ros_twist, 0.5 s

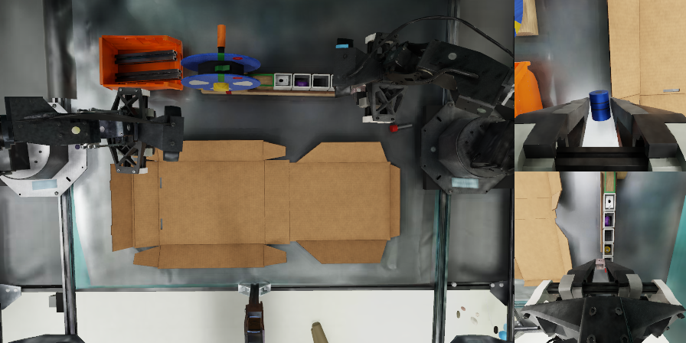R 114 -201 125, 1 25 -97, 100 -2 1, 19. L 31 205 102, 3 -19 -98, -100 6 -5, 19. Camera -22 5 864, -3 -1 -100, 0 -100 1

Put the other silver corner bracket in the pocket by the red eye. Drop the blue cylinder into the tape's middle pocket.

right_twist: {linear: {x: 0.034, y: -0.025, z: -0.020}, angular: {x: 0.00, y: 0.00, z: 0.01}}
right_gripper: {position: 0.000}
left_twist: {linear: {x: -0.014, y: -0.060, z: 0.025}, angular: {x: -0.05, y: 0.07, z: 0.05}}
left_gripper: {position: 0.000}
